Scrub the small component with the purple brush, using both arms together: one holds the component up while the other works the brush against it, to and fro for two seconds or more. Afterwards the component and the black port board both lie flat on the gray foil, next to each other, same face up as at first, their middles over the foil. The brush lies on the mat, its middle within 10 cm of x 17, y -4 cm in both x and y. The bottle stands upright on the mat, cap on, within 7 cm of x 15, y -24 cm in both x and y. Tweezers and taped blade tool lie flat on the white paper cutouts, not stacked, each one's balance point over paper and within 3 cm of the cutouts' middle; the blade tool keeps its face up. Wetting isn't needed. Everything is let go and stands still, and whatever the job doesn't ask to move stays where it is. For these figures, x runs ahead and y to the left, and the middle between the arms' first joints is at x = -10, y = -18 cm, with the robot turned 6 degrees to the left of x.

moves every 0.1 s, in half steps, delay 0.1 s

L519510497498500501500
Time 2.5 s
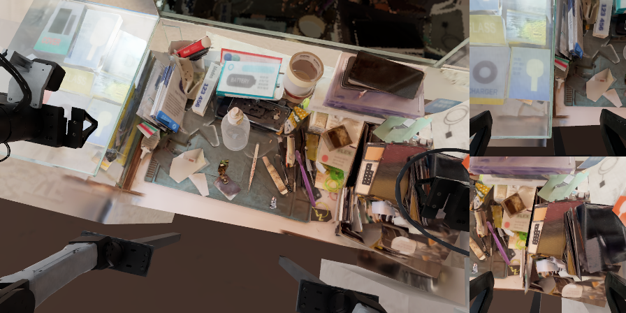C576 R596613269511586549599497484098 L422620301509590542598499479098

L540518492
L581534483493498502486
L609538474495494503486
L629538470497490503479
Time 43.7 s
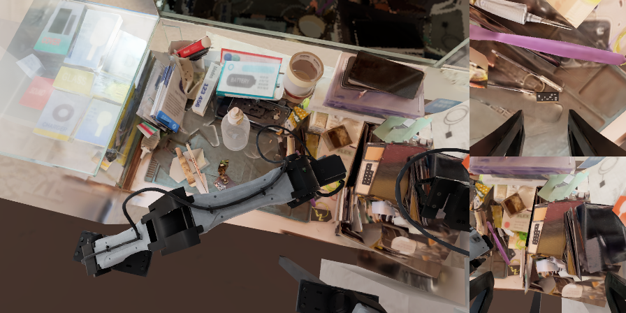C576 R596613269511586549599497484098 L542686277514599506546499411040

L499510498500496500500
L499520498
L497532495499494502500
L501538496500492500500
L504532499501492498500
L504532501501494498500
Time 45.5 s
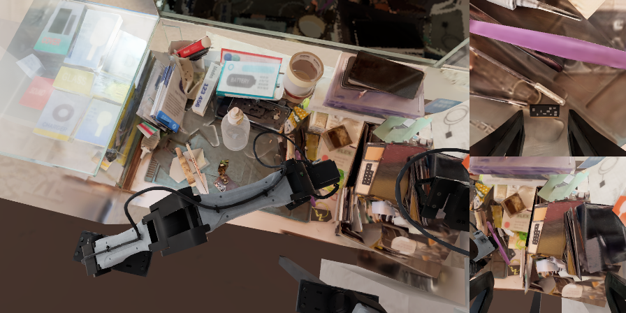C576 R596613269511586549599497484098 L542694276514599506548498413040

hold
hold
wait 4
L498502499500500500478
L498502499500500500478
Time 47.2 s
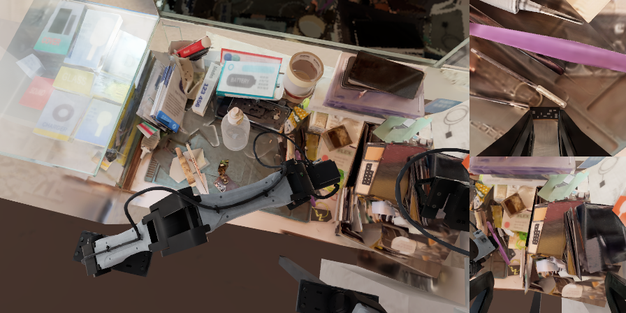C576 R596613269511586549599497484098 L542694277513599507549499413024

R482528503501490496500 L499428498498490499500
R462558508502484494482 L486436492498478501500
R448572515507478491482 L470444489497468503500
R438588520510476488466 L446450485496454505500
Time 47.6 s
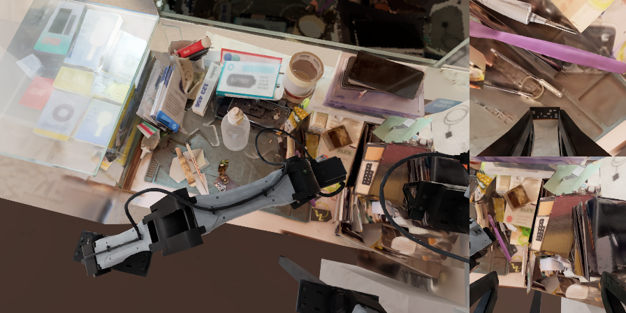C576 R590623268506588547600497492081 L542688277512599507555499417024

R438594528514476485475 L433444479497446503500
R438598537519478485465 L417430477499436498500
R437600540520480487477 L417418479503430490500
R438598545522480488479 L407422482504426487500
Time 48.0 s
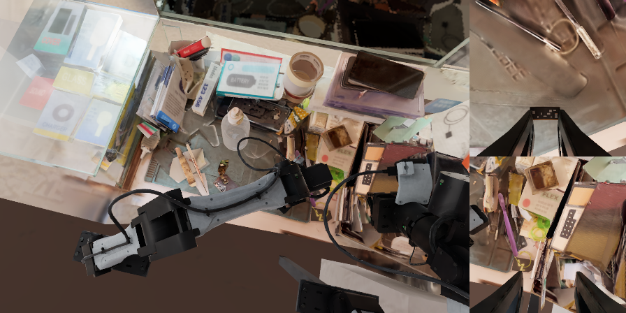C576 R577644269502588547599493509035 L526689272500600505576503435024

R435596548524480488490 L404432488506422487500
R435596548526482489495 L395446496504420487500
R432596550527482491500 L390452507503420488500
R440588550527484493500 L386454528503418488500
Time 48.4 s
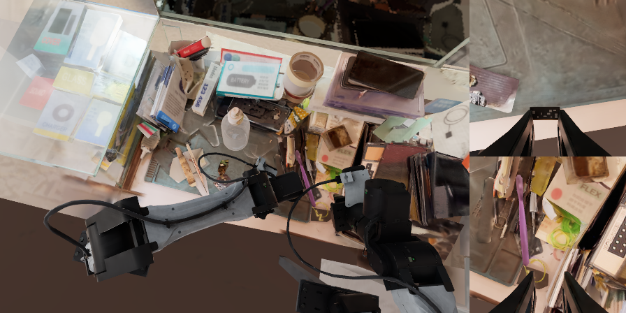C576 R565665270499587550596487525026 L506686268497600505594505466024

R446584551524486494500 L389454542503418488500
R466560547524492496500 L399456557501420488500
R480540542523496498500 L404458567501422488500
R492510535523500500500 L419464583499424487500
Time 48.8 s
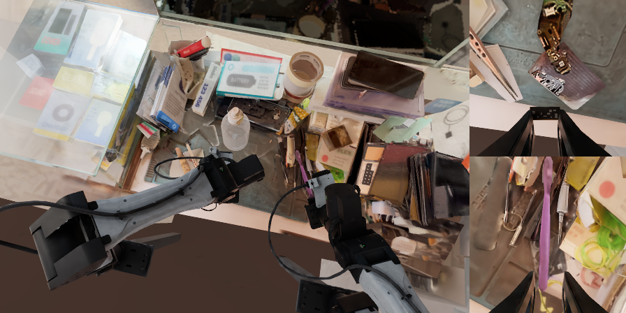C576 R558679273497586552593484532026 L489685275496600504600504502024

R496496528518500501500 L425468591499424489500
R498490520513500499500 L439474599497424489500
R499494512509500498500 L449480602496424491500
R500498506 L471482583496430491500
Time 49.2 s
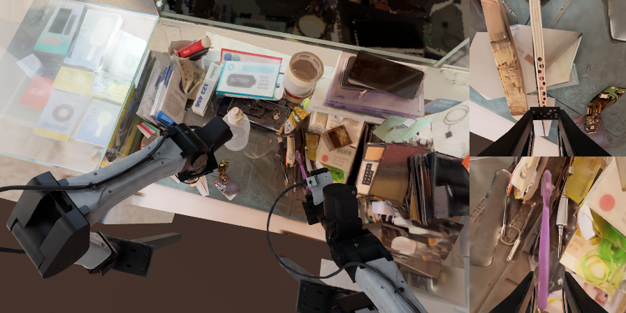C576 R558680276496582558594483531026 L475684294498600502588501547024

R501500504 L481486559494436492500
L493482525493458494500
L502476507495476495500
L505474497497488495500
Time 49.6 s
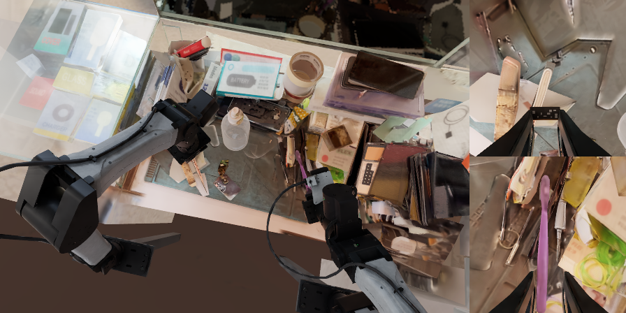C576 R558679277497580559594482530026 L472685302500600501573500568024

L502474494497494497500
L502474494
L502474494
L501478496
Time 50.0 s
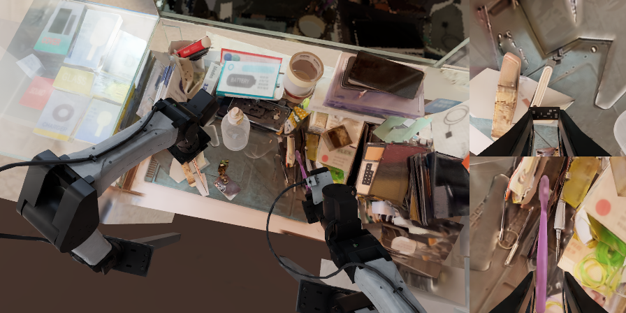C576 R558679277497580559593481530026 L472685301500600500572500570024

L501482498
L501486498
L500488500
L501490502
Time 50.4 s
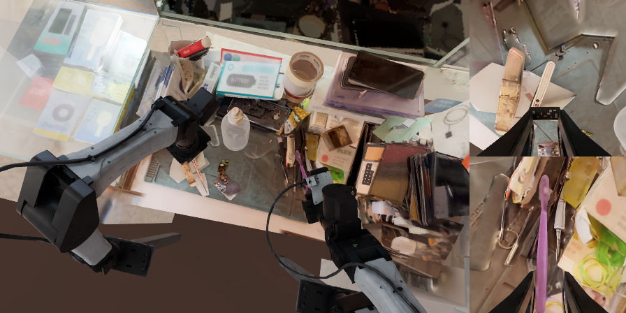C576 R558680277497580559593481530026 L472684301500600498572502570024

L501490504
L501492504
L501496502
hold
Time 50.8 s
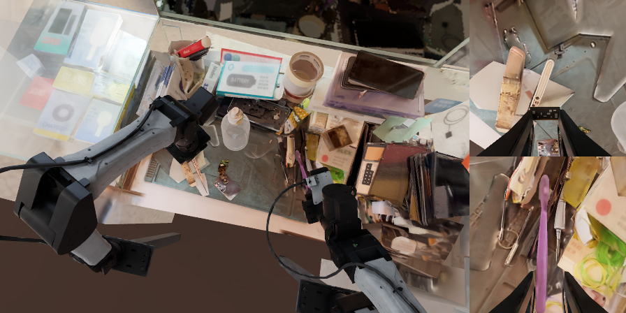C576 R558680277497580559593481530026 L472682301501600499572500570024

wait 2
R499514502
R497528503500502500500
R496542505
R495546509
